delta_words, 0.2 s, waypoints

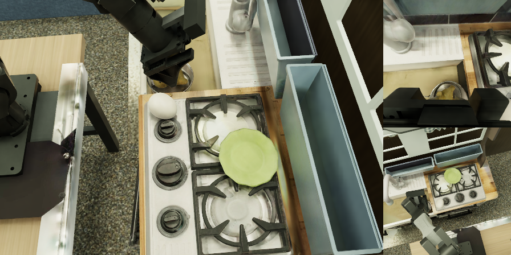R -48 552 403, 55 84 -5, -2 -5 -100, 38. Camera 524, -1 89 46, 100 1 0

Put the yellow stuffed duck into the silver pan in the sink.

R right 5 down 6 away 3 tipaway 2 ccw 1 close 6
